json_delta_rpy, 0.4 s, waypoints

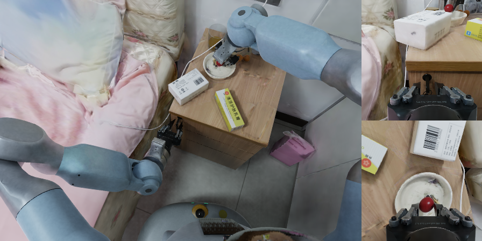R 683 -60 51, 32 6 -95, 62 74 26, 30. L 464 101 -49, 82 -29 -50, -33 -94 0, 29. Camera 122 79 807, 38 1 -93, 3 -100 0

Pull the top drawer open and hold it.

{"right": {"position": {"x": 2.0, "y": 0.1, "z": -16.0}, "rotation": {"roll": 0.1, "pitch": 0.7, "yaw": -0.9}, "grip": 0.18}, "left": {"position": {"x": -0.3, "y": -0.8, "z": -0.7}, "rotation": {"roll": -0.1, "pitch": 0.1, "yaw": 0.1}, "grip": 0.00}}
